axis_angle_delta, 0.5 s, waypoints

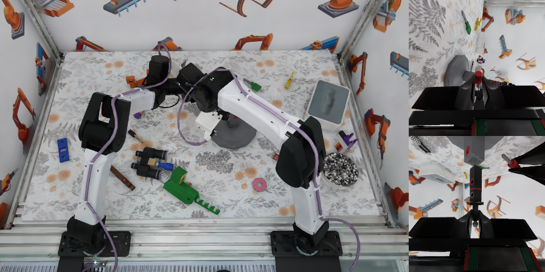R 404 -105 224, 58 -39 -72, 57 82 1, 14. L 482 -30 105, 28 -93 -26, 11 -24 97, 16. Camera -177 -3 948, 50 -1 -87, 0 -100 1

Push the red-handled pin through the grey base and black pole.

right position: 0.0 -0.3 -1.2; rotation: -0.90 0.17 -0.41 1.5; gripper: 0.0
left position: 0.0 0.0 0.0; gripper: 0.0
